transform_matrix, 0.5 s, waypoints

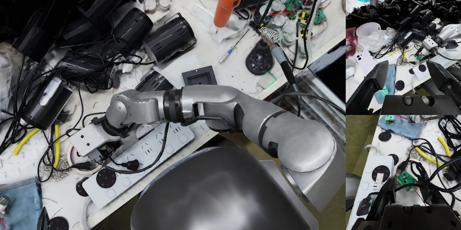R 225 153 48, -11 72 -69, 99 13 -3, 43. L 164 278 231, 76 -31 -57, -37 -93 1, 80. Camera 101 14 761, 14 -9 -99, -53 -85 0
right matrix: -0.067 0.992 -0.111 0.225 0.684 0.127 0.718 0.153 0.726 -0.028 -0.687 0.048; gripper: 0.043
left matrix: 0.530 -0.374 0.761 0.164 -0.203 -0.927 -0.314 0.278 0.824 0.012 -0.567 0.231; gripper: 0.080

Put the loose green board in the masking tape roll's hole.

right matrix: -0.098 0.990 -0.105 0.229 0.670 0.144 0.729 0.161 0.736 0.001 -0.677 0.058; gripper: 0.036
left matrix: 0.530 -0.374 0.761 0.164 -0.203 -0.927 -0.314 0.278 0.823 0.011 -0.568 0.231
